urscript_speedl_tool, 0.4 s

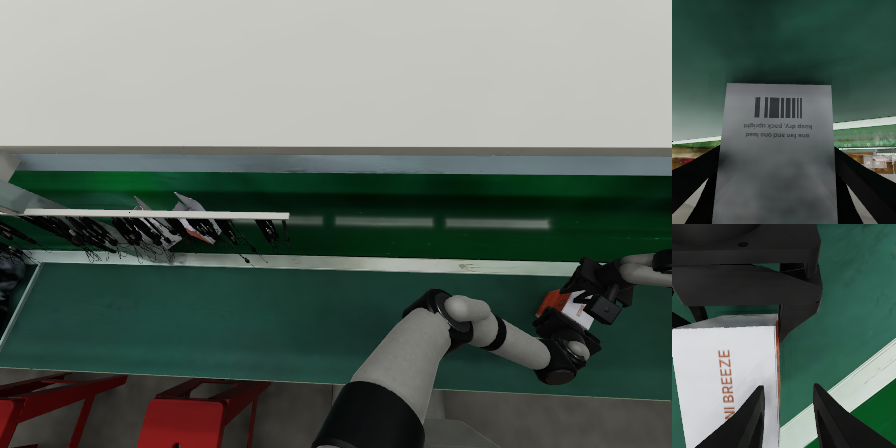R 538 678 106, -19 96 -19, -75 -2 66, 30. L 544 745 56, 49 68 55, -74 0 67, 64. Camera 794, -4 91 41, 100 4 0

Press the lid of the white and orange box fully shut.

speedl(in_tool([0.016, -0.001, -0.074, 0.00, 0.00, 0.00]), a=5) # right
rq_move(171) # right
speedl(in_tool([0.000, 0.000, 0.000, 0.00, 0.00, 0.00]), a=5) # left
rq_move(85) # left
